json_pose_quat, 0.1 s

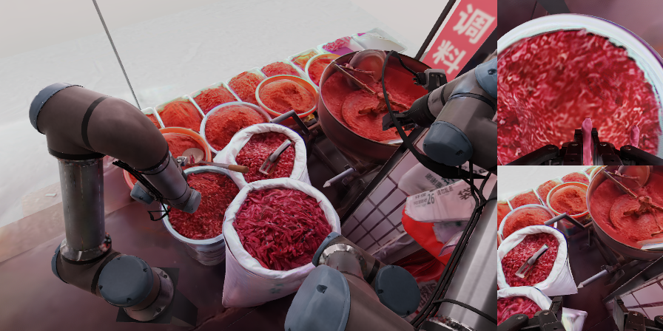R 396 -361 720, 43 6 -90, 6 -100 -4, 58. L 420 297 230, 7 -18 -98, 57 81 -11, 11. Camera -133 48 1297, 55 0 -84, 3 -100 3
{"right": {"position": [0.396, -0.361, 0.720], "rotation": [0.024, -0.974, -0.026, -0.222], "gripper": 0.058}, "left": {"position": [0.420, 0.297, 0.230], "rotation": [0.060, 0.296, 0.950, -0.077], "gripper": 0.011}}

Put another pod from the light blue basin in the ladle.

{"left": {"position": [0.418, 0.300, 0.249], "gripper": 0.010}}
